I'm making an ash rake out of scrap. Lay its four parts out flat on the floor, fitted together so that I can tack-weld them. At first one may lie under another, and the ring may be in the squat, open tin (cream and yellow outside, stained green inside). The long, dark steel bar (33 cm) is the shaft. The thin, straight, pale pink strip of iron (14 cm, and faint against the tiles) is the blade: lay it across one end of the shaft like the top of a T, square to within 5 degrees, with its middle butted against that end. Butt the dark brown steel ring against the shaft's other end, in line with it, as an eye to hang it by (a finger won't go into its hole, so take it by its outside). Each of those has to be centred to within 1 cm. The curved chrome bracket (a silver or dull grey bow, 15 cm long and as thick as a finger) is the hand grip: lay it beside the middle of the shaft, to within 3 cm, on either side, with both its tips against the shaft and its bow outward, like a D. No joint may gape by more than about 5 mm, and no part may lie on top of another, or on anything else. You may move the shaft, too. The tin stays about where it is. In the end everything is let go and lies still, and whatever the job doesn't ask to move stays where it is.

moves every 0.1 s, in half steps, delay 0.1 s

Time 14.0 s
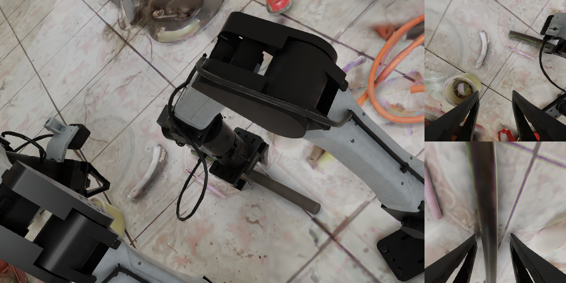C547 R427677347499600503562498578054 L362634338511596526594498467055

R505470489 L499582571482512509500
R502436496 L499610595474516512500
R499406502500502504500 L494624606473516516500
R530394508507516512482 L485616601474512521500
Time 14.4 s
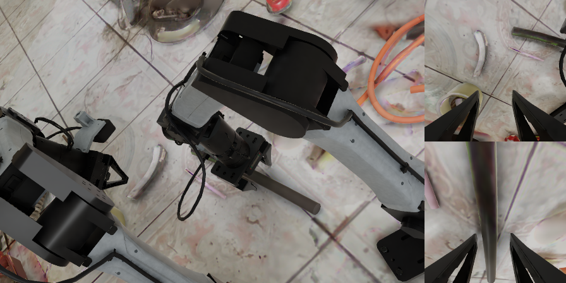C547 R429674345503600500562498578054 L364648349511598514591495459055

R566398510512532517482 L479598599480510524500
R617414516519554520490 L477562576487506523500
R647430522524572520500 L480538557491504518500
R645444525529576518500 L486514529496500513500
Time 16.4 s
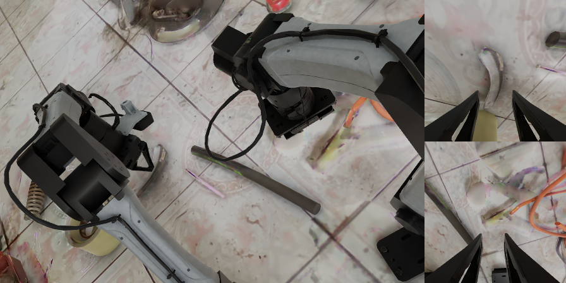C547 R464650351492596526595499531036 L361667365500600499588499452055

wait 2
L499516497500498500500
L498530495500494500500
L498550495
L498564495
L496556500
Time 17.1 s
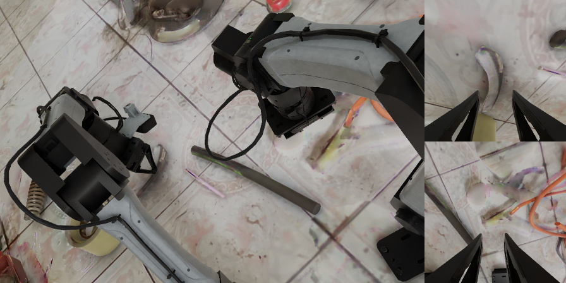C547 R464650351492596527595499531036 L362670365501600499588499453055

L494546504
L496528505
L496516503
L498512499
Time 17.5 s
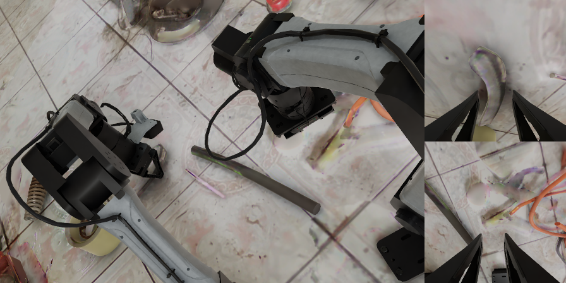C547 R464650351492596527595499531036 L362676365500600499589499453055

L500512496
L502512496
L503512495
L502508496
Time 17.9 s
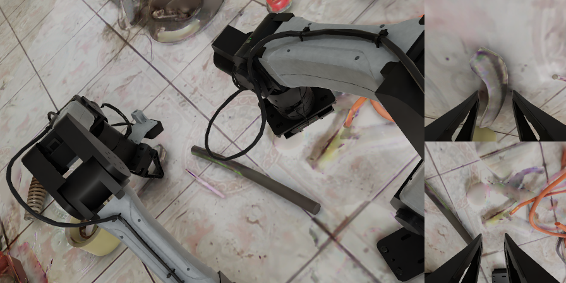C547 R464650351492596527595499531036 L362676365500600499589500454055

hold
hold
hold
hold
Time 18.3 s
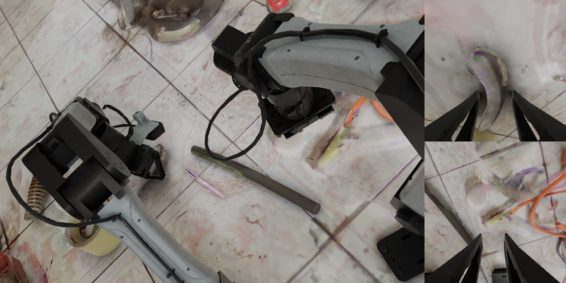C547 R464650351492596527595499531036 L362677365500600499589500454055

hold
L500498500500500500460
L500498500500500500460
L501498498500500500477
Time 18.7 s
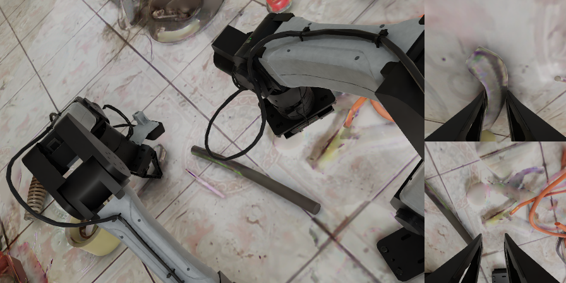C547 R464650351492596527595499531036 L362677365500600499589500454033

L501498498500500500484
L501498498500500500484
L501498498500500500484
L501484498
L501470498
L510442498500494500490
L521412499500490500490
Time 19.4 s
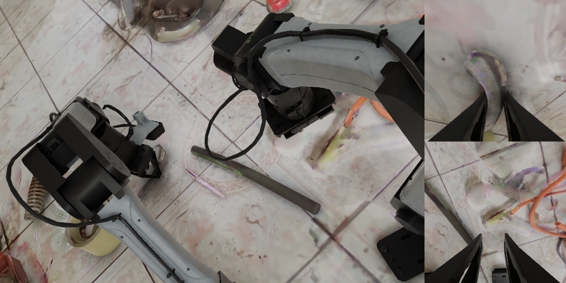C547 R464650351492596527595500531036 L362677364501600499589499454029

L553402501504466502490
L585396503506446505490
L631414500506422505490
L655440496505406504490
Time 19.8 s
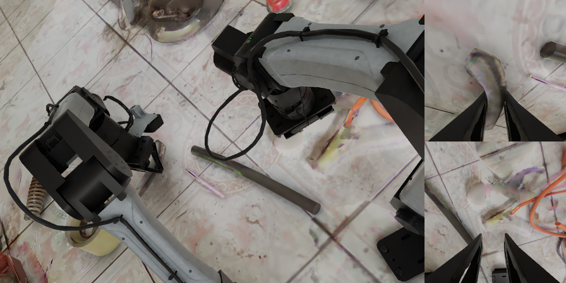C547 R464650351492596527595500531036 L371669363502600497595497469030

L658464494505392503490
L651474499506382505490
L646472505510376507490
L646470510513374506490
